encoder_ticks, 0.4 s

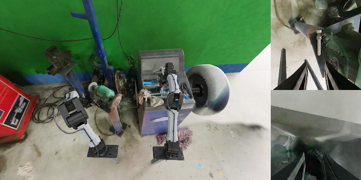R joints -3 152 152 -55 3 -22, 635 -275 905, 57 -8 -82, 23 -94 25, 32. L joints 35 111 78 -51 25 -12, 350 387 863, 32 -29 -90, 64 -63 43, 31. Camera -120 -1 1676, 62 1 -79, 3 -100 0
2012,3780,3773,1427,2078,1795,32,2443,3312,2936,1470,2331,1908,31

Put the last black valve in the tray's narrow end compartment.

2012,3780,3773,1427,2078,1795,32,2426,3374,2992,1507,2322,1861,25
